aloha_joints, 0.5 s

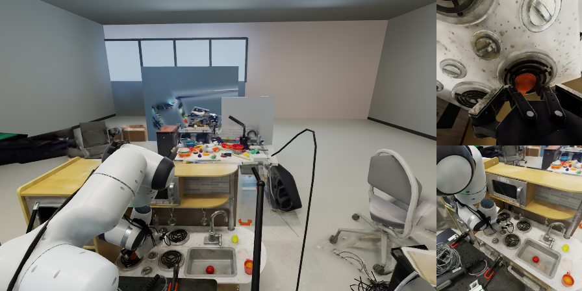R joints -13 60 23 -119 -1 187 -64, 550 166 32, 17 33 -93, -88 48 0, 43. Camera -281 -329 884, 95 7 -30, 8 -100 0
[-0.233, 1.044, 0.396, -2.079, -0.009, 3.272, -1.125, 0.49]

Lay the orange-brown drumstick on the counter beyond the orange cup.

[-0.234, 1.047, 0.399, -2.085, -0.011, 3.288, -1.127, 0.03]
